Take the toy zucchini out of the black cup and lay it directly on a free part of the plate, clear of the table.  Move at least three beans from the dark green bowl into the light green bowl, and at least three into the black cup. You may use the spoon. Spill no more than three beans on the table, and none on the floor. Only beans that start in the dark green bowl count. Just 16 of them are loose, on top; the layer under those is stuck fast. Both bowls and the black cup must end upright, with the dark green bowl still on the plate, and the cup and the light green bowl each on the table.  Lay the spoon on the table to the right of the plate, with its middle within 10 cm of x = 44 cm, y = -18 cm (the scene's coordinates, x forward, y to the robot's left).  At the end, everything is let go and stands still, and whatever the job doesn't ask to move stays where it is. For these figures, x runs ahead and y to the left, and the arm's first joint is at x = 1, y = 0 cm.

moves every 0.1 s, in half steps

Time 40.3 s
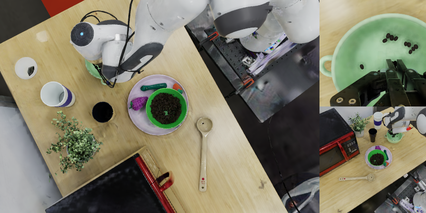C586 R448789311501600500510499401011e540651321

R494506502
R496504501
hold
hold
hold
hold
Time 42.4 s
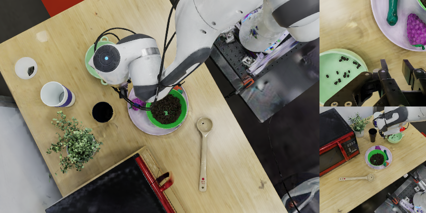C586 R472767285501600499512499401029e563634320

R673506397
R667502399503494501500
R663500399503484501500
R660500397501468504500
R656502397501456504500
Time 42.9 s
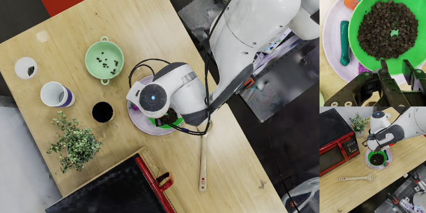C586 R501769261501600499524499403029e574630317

R653504395501436504517
R648506393501422504517
R637506396501408502514
R626506402501398502505
R609508410501394502500
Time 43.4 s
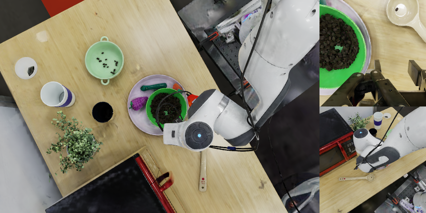C586 R528770238501600499571499430046e580630313

R596510414501392502500
R581512421501398502500
R568514423501404502500
R548514440503424501500
R534514455503442501500
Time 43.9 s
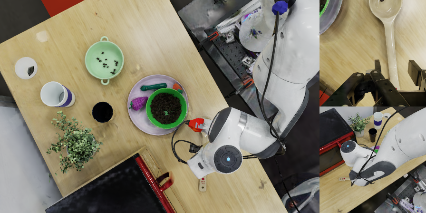C586 R544771224500600499598499482046e581631308

R517512475503466501500
R505510490503480501500
R499506496503490501500
R499504498
hold
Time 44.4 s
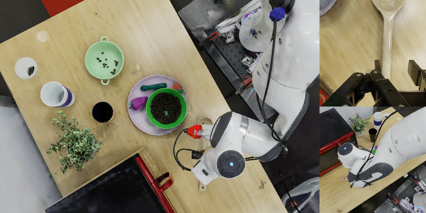C586 R545772222500600499600500494046e580632307

hold
R501504502
hold
hold
hold
